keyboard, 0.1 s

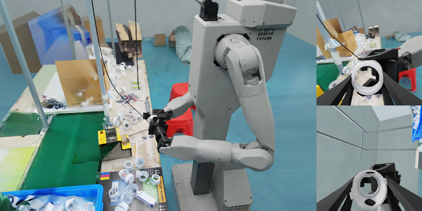R -28 791 1016, -36 -47 -81, -5 87 -49, 53. L -21 792 1008, -24 0 97, 95 19 24, 44. Base. Camera 1024, 0 56 83, 100 0 0

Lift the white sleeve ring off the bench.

R> z19 L> x7
